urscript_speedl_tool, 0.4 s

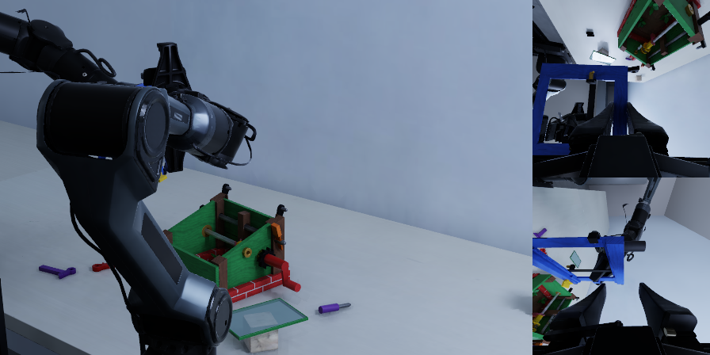R -154 245 1111, -45 0 90, -1 -100 0, 55. L -171 315 1203, 79 52 -33, 40 -2 92, 22. Camera 577, 0 31 95, 100 0 0

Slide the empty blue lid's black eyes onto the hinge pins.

speedl(in_tool([0.000, -0.001, 0.001, 0.00, 0.00, 0.00]), a=5) # right
rq_move(114) # right
speedl(in_tool([-0.003, 0.002, -0.001, -0.01, 0.00, 0.02]), a=5) # left
rq_move(255) # left
